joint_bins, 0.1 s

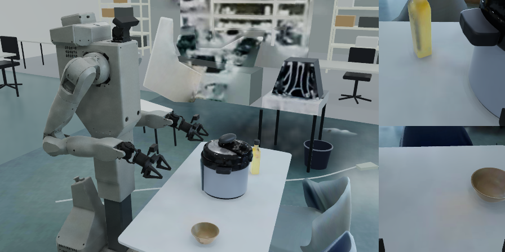R joints 32 -3 -3 127 -5 -26 1, 441 -242 207, 93 2 -36, 1 -100 -2, 89. L joints -31 4 4 -125 5 26 0, 448 257 199, 93 1 -36, 1 -100 -1, 89. Torso joints -213. Base. Camera 1128 -1590 984, -36 87 -34, 92 39 0

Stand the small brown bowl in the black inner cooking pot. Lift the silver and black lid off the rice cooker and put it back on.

128 128 128 128 128 128 128 252 128 128 128 128 128 128 128 253 128 130 128 128
